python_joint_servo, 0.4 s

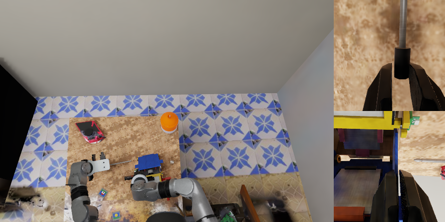R joints -92 1 97 16 -46 11 69, 290 112 99, 61 10 -78, -18 98 -1, 3. L joints -48 59 -31 54 10 -18 -66, 321 299 59, 26 -22 -94, -96 -17 -23, 14. Camera 73 13 1146, 44 -3 -90, -3 -100 2
right.servo_j([-1.607, 0.019, 1.685, 0.283, -0.798, 0.188, 1.196])
right.gripper.move(0.003)
left.servo_j([-0.833, 1.025, -0.543, 0.940, 0.174, -0.309, -1.146])
left.gripper.move(0.014)

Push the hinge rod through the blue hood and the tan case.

right.servo_j([-1.541, 0.061, 1.798, 0.223, -0.960, 0.382, 1.248])
right.gripper.move(0.000)
left.gripper.move(0.000)
